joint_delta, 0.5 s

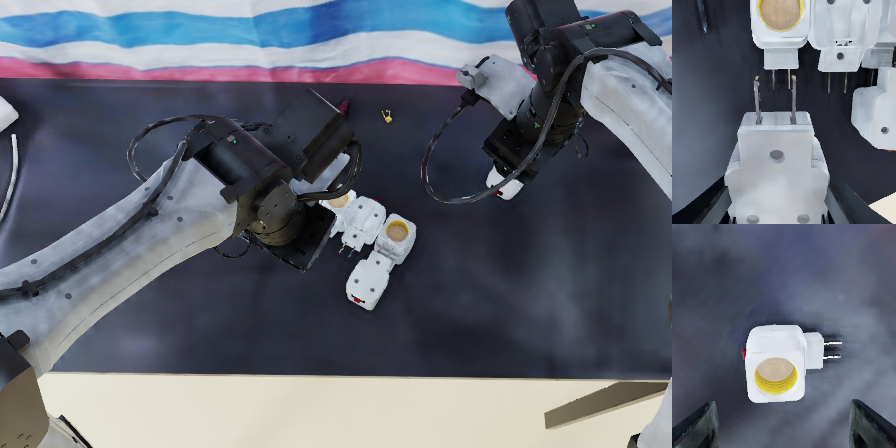R joints 17 113 93 -63 0 -31, 383 -191 93, 11 3 -99, 74 -67 6, 66. L joints -42 99 79 -60 0 -12, 264 77 111, 13 -11 -99, -50 -87 3, 41. Camera -7 13 855, 36 2 -93, 1 -100 -2

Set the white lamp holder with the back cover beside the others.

R502552510498500506501 L503604501531508503459
